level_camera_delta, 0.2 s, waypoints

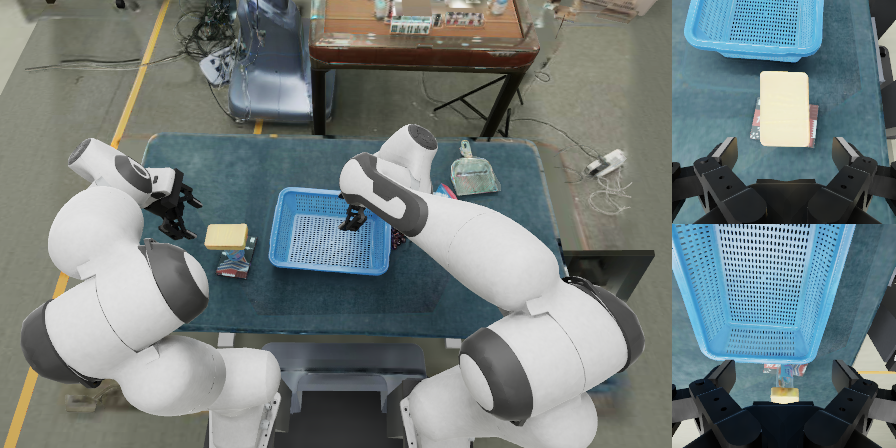R 21 911 521, -45 89 0, 0 0 -100, 85. L -365 961 520, 46 89 0, -1 0 -100, 85. Camera 1192, 0 88 47, 100 -1 0

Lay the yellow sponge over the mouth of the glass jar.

R500500500500500500499 L501499500500500500501
